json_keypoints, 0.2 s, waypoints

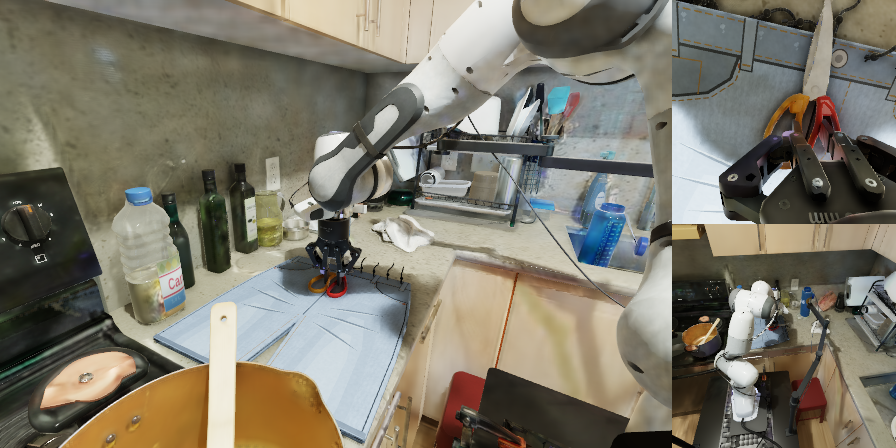R 558 -233 31, 0 0 -100, -97 -25 0, 26. Camera 201 372 432, 47 -81 -34, -86 -51 1
{"arm": {"points": [558.1, -233.2, 150.8, 580.8, -227.5, 30.8, 536.0, -239.0, 30.7]}}

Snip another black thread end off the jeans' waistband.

{"arm": {"points": [553.7, -224.6, 157.0, 563.7, -221.9, 37.0, 544.4, -227.0, 36.9]}}
